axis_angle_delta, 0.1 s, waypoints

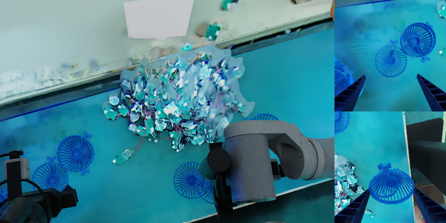R 194 -101 101, -7 2 -100, -98 18 7, 85. L 284 266 90, 39 -5 -92, -11 -99 1, 103. Camera 193 9 1024, 20 -6 -98, -28 -96 0

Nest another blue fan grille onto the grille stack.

right position: 1.1 2.9 -0.7; rotation: 0.06 -0.18 -0.98 23.6; gripper: 7.3
left rotation: -0.43 0.75 0.51 0.1; gripper: 10.3
